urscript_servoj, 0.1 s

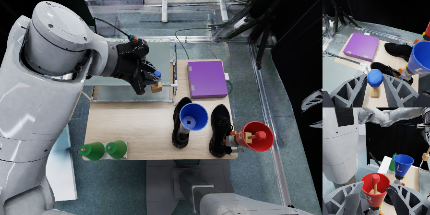R joints 28 -8 -34 -104 73 -10 89, 262 -180 424, -36 87 -34, 92 38 0, 41. L joints 44 -16 -62 -105 -32 43 -77, 400 215 400, 20 -64 -74, -95 -31 1, 21. Camera 165 202 792, 32 0 -95, -1 -100 0
servoj([0.4937, -0.1361, -0.6007, -1.8114, 1.2754, -0.1663, 1.5608]) # right
rq_move(122) # right
servoj([0.7701, -0.2747, -1.0736, -1.8306, -0.5670, 0.7543, -1.3492]) # left
rq_move(187) # left

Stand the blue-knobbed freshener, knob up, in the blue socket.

rq_move(117) # right
servoj([0.6853, -0.2669, -1.0323, -1.8298, -0.5903, 0.7455, -1.3751]) # left
rq_move(255) # left
